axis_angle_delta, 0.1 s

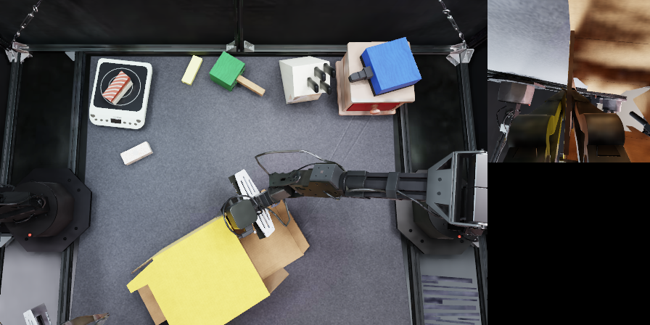R -17 50 69, -32 76 -57, -88 -46 -12, 3. L -200 259 199, 32 -62 -71, 89 45 0, 0. Camera -3 -1 857, 14 0 -99, 0 -100 0

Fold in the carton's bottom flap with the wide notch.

right position: 1.0 -0.3 -0.8; rotation: -0.69 0.73 -0.01 5.3; gripper: 0.0
left position: 0.0 0.0 0.0; rotation: -0.03 -0.99 -0.16 0.1; gripper: 0.0
